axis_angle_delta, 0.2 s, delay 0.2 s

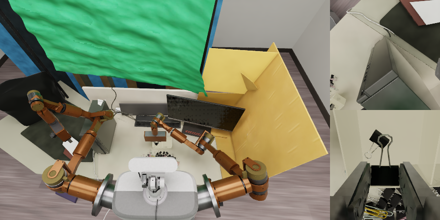R 393 41 75, 0 0 -100, -1 -100 0, 18. L 282 534 429, -3 3 -100, 70 71 0, 84. Camera -144 -50 1318, 56 2 -83, 0 -100 -2

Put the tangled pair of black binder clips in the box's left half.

right position: -0.1 -0.1 -3.1; rotation: 0.07 -0.33 -0.94 0.2; gripper: 1.2
left rotation: 0.14 0.90 -0.40 0.1; gripper: 8.3
